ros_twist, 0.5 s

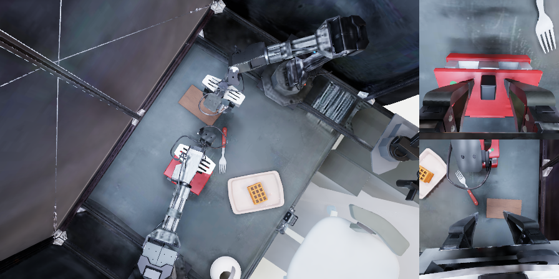R 172 -193 164, -3 49 -87, 100 3 -1, 62. L 128 32 82, -1 13 -99, -100 -6 0, 43. Camera 81 -21 1182, 4 -6 -100, -83 -55 -1

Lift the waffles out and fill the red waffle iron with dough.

right_twist: {linear: {x: 0.000, y: 0.000, z: 0.000}, angular: {x: 0.00, y: 0.00, z: 0.00}}
right_gripper: {position: 0.063}
left_twist: {linear: {x: 0.000, y: 0.002, z: 0.001}, angular: {x: 0.00, y: 0.01, z: 0.01}}
left_gripper: {position: 0.044}
